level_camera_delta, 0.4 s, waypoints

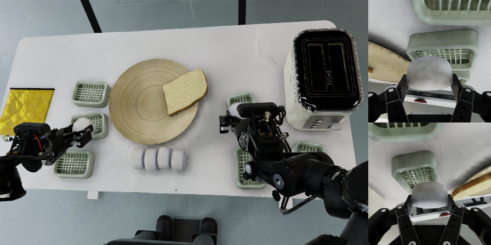R 43 780 286, -14 73 67, -99 -15 -4, 66. L -436 782 266, 21 73 65, -98 14 15, 66. Camera 863, -14 94 32, 99 15 0

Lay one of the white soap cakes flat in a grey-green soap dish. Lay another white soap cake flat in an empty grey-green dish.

R515512525506491483488 L487508524509509515489
